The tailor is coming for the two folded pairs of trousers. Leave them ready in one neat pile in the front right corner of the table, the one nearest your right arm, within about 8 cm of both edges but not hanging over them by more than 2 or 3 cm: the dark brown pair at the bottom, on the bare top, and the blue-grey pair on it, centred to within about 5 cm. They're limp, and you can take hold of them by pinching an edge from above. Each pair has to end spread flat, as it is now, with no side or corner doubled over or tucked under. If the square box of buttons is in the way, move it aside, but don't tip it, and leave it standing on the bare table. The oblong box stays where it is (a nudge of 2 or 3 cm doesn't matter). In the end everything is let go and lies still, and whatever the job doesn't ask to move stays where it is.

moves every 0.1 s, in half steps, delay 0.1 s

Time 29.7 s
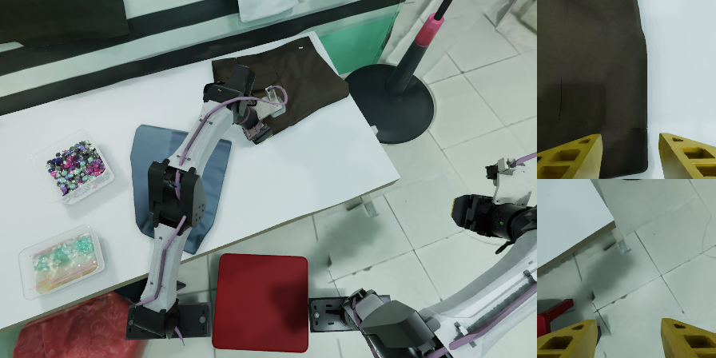C569 R596645292506589545599501485041 L493696369542588521546499411037

L501508496
L502520492
L505536485
L510536482
L511526494509498498500
L508524500509498498500
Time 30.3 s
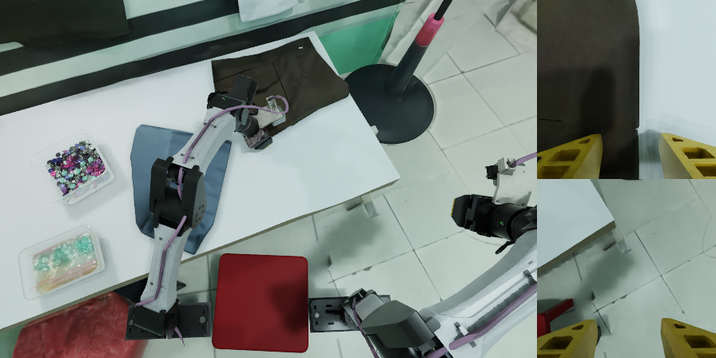C569 R596645292506589545599501485041 L493704366541589519547498412037

L508534500
L505544497
L501544494500500500493
L498542489496500501493
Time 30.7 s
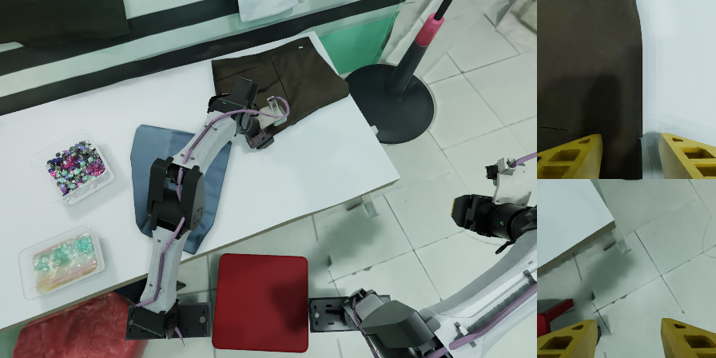C569 R596645292506589545599501485041 L495704368543587524547502412034

L495542483491500502500
L494542478489500504500
L494542478489500504500
L495542476489500504500
L494542478489500504469
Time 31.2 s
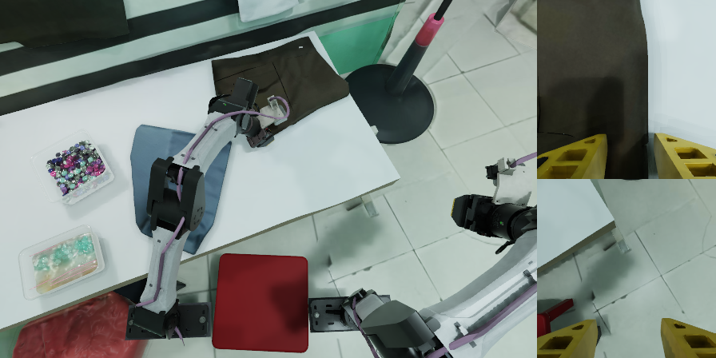C569 R596645292506589545599501485041 L495704369544586526547503412030

L492542478489500504469
L490542478489498506488
L488544477489500506491
L488544477488500508491
